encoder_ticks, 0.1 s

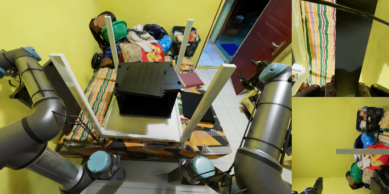R joints -122 -76 -84 -200 220 -269, 410 -474 627, 95 31 1, 1 0 -100, 88. L joints 133 -76 63 -94 -111 33, 451 781 461, 44 -8 -89, -10 99 -14, 32. Camera -117 41 974, 64 1 -77, 5 -100 2
660,1184,1097,-225,4552,-1016,88,3561,1188,2760,983,782,2424,32

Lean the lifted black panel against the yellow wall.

660,1184,1097,-225,4552,-1016,87,3561,1188,2760,982,781,2423,72
